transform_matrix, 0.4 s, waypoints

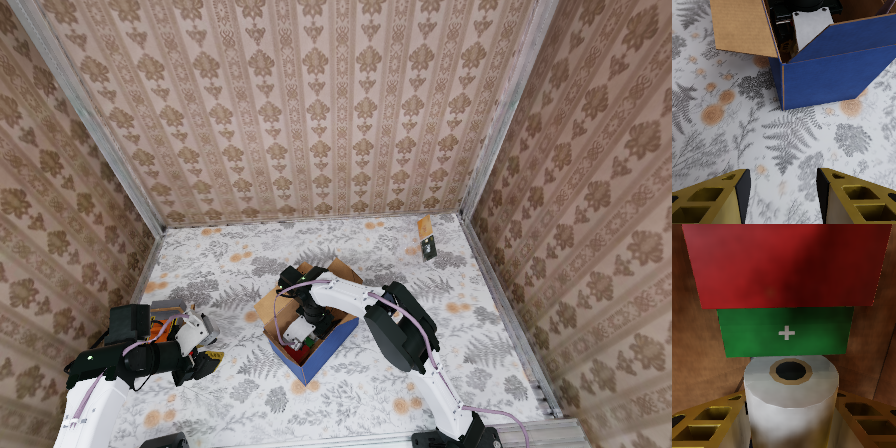R 307 4 28, 3 2 -100, 70 72 3, 37. L 200 227 190, 37 -60 -70, -85 -53 0, 40. Camera -89 -35 896, 67 -4 -74, -7 -100 -1
right matrix: -0.716 0.697 0.031 0.307 0.698 0.716 0.017 0.004 -0.010 0.034 -0.999 0.028; gripper: 0.037
left matrix: 0.370 -0.850 0.375 0.200 -0.600 -0.527 -0.602 0.227 0.709 -0.002 -0.705 0.190; gripper: 0.040

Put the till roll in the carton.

right matrix: -0.706 0.709 0.007 0.300 0.709 0.706 -0.006 -0.001 -0.009 0.001 -1.000 0.023; gripper: 0.031
left matrix: 0.379 -0.847 0.373 0.199 -0.596 -0.532 -0.602 0.228 0.708 0.005 -0.706 0.190
